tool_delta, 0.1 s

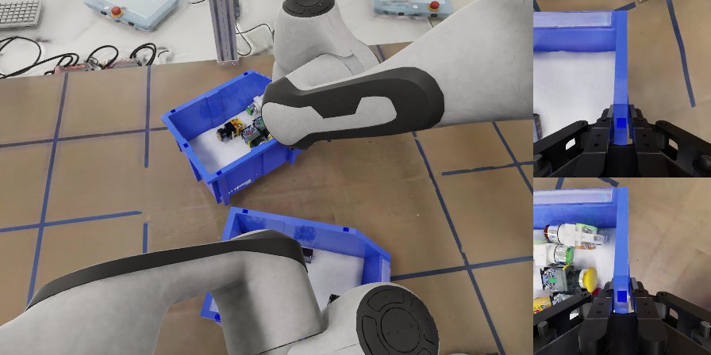R 64 623 413, 1 100 0, 57 -1 -82, 14. L 107 616 15, 0 100 0, -20 0 -98, 14. Camera 777, 2 89 46, 100 -2 0

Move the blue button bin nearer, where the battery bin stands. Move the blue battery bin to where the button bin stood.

R501498499501500500487 L501499498501500500487
